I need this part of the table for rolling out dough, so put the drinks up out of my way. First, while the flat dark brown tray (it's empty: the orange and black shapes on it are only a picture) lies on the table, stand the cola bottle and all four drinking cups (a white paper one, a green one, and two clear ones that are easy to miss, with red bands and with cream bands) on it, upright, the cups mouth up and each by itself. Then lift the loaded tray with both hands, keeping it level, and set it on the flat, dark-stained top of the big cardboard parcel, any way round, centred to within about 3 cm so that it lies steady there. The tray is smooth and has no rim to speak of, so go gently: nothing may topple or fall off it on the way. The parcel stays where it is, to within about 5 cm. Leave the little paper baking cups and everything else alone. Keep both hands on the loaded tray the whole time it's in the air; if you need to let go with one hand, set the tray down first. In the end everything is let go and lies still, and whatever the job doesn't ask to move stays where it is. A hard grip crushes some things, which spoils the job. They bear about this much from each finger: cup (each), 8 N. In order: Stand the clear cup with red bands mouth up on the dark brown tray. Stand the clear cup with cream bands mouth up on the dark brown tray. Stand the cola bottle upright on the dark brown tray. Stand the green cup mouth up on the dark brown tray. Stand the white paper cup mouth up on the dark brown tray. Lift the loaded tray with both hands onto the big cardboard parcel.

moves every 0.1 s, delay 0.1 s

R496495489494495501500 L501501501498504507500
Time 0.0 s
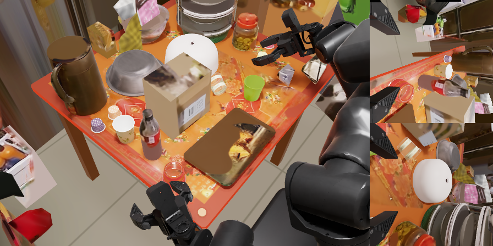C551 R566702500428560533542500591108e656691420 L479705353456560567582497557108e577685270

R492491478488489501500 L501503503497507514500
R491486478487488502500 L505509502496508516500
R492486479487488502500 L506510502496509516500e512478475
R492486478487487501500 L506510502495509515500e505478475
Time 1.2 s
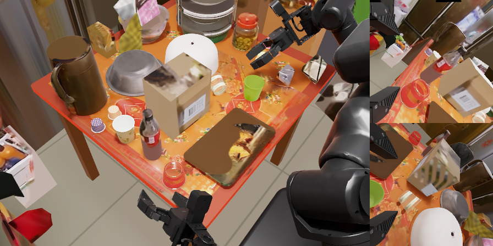C551 R554693472424561477504539592108e659677446 L481708357447535577575562524108e579671255

R487498461508504490500e498483520 L501506500497505509500
R485500458511506488500e495483520 L503504502497506512500
R486502461510506489500e497480521 L501505501497505510500
R485506458511507488500e495477524 L501504502498505511500
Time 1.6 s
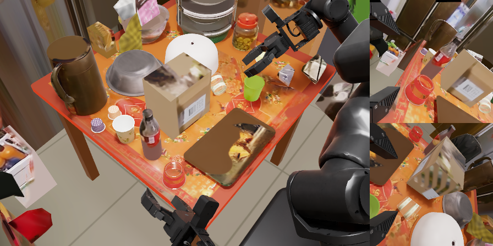C551 R549693462429569486511531594108e659672452 L481710357448530580566574515108e577671254

R484511457512508487500e485481522 L501502502498505514500
R488513462509506488500e480490515 L502504502498504510500
R485516466508507491500 L501503502499504511500
R480516473508509495500 L500501501499505514500
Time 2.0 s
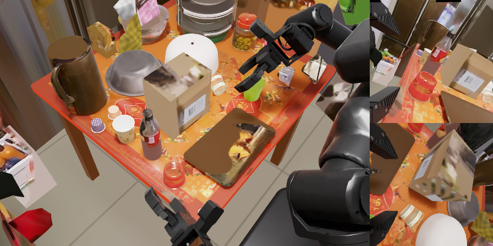C551 R543696451439579504526515595108e654668457 L482711358449523583553584509108e574671254

R482512473504505497500 L501503500498504511500
R481515478503507499500 L500502501498503511500
R477519484504511500500e475516484 L500501501499504513500
R480521480502509499500e478513485 L501501501499504511500
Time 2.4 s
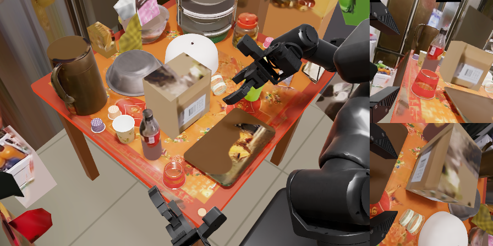C551 R535702444443580519539506592108e643674452 L482711358450516585537593505108e572671254

R480522484502510499500 L500502501499503511500
R477523486503512501500 L501501502499504513500
R479524483502511501500 L501502501499504512500
R480525482501511500492 L500501501499503512500
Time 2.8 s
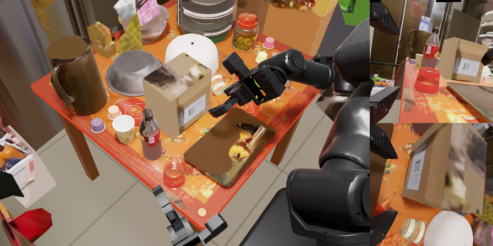C551 R526710439447578533554502584108e634681443 L483711359452508588520598501108e570672254

R478526484502512500492 L501502501498503513500
R479525484502511500493 L501501501499504511500
R489515489501506500500 L501501501499505513500
R498506494 L501502502498505517500
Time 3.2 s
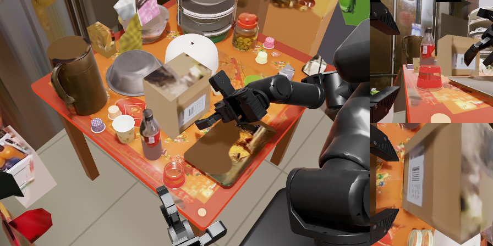C551 R518718434452576543567500575100e626686432 L483712359456502590501600499108e568673255

L501502502498505518500
Re499497506 L500501502498505518500
Re499497507 L500501501498505519500
L500502501498505519500
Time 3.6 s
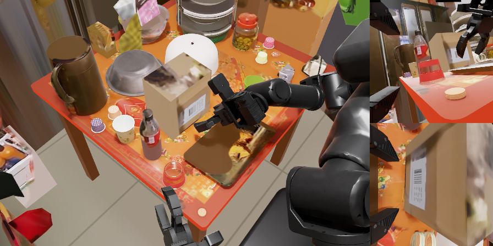C551 R518719433452576543567500574100e625686431 L484712360464494593474597497108e565674256

L500502502498505518500
L501501502499505518500
L501502502499505518500
L501503502498505518500
